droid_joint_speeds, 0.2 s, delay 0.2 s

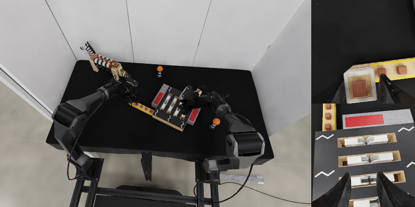R joints 5 84 -47 49 41 -86, 308 -161 114, 34 55 -77, 85 -52 0, 32. L joints -29 101 -68 0 39 7, 361 115 70, 30 -18 -93, -56 -83 -2, 39. Camera -158 -24 922, 50 0 -87, 3 -100 2

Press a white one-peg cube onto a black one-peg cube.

[0.00, 0.00, 0.00, 0.00, 0.00, 0.00, 0.68, -0.16, 0.02, -0.03, 0.10, 0.02, -0.20, 0.62]
